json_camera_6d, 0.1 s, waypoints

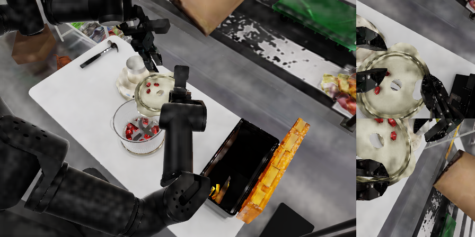R 15 -108 1025, 7 -30 95, 99 10 -4, 6. L -88 -213 1034, 33 58 75, -29 81 -50, 36. Camera 1024, 0 -53 -85
{"right": {"position": [0.015, -0.108, 1.025], "rotation": [0.086, -0.948, -0.306, 0.994, 0.103, -0.039], "gripper": 0.006}, "left": {"position": [-0.088, -0.213, 1.034], "rotation": [0.899, 0.047, -0.435, -0.286, 0.815, -0.504], "gripper": 0.036}}

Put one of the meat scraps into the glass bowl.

{"right": {"position": [0.054, -0.144, 1.041], "rotation": [0.065, -0.949, -0.308, 0.997, 0.076, -0.025], "gripper": 0.000}, "left": {"position": [-0.088, -0.212, 1.034], "rotation": [0.902, 0.037, -0.431, -0.278, 0.813, -0.512], "gripper": 0.036}}
